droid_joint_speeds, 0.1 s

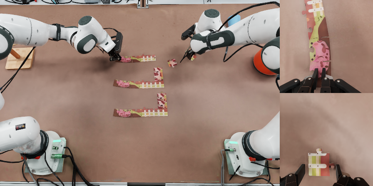R joints 14 33 7 -115 -5 146 -18, 561 -314 16, -1 0 -100, 68 -73 0, 66. L joints 16 52 -46 -111 33 152 51, 540 158 16, -3 -37 -93, -100 9 0, 12. Camera -87 6 1038, 35 2 -94, 1 -100 -2

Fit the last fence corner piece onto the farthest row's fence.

[0.00, 0.00, 0.00, 0.00, 0.00, 0.00, 0.00, 0.26, -0.01, 0.00, 0.00, 0.01, 0.00, 0.00, 0.00, 0.86]
